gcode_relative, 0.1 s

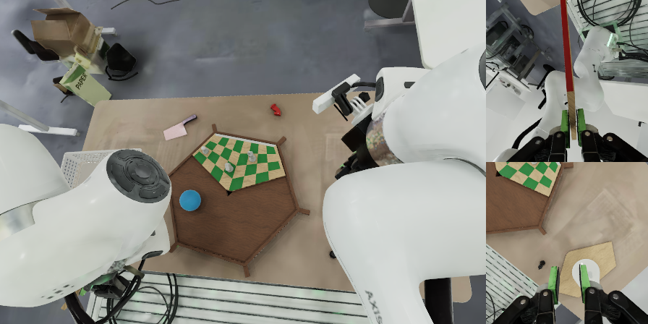R 486 -289 331, 18 18 -97, 71 -70 0, 24. L 240 180 368, -38 64 -67, -45 -76 -47, 8. Camera 296 -200 853, 33 21 -92, 8 -98 -19

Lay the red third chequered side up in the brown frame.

T1 G91 G1 X0.0 Y0.0 Z0.0 A0.0 B0.0 C0.0 S23.4
T2 G91 G1 X1.7 Y-12.3 Z-8.5 A3.2 B-2.6 C-5.8 S0.5
